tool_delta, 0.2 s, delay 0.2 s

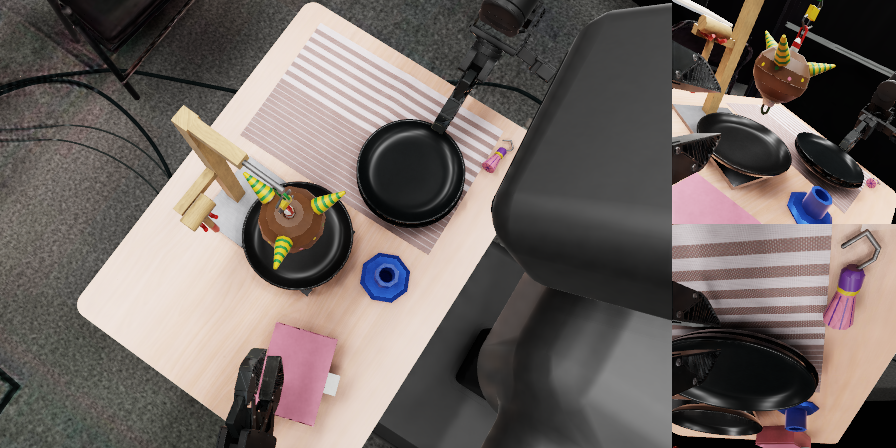R 204 1009 409, -44 60 -66, -34 -80 -50, 23. L -111 896 -29, 17 24 96, 46 84 -29, 39. Camera 1058, 0 98 21, 100 0 0

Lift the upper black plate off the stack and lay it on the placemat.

R499500499500500500477 L500500500500500500501
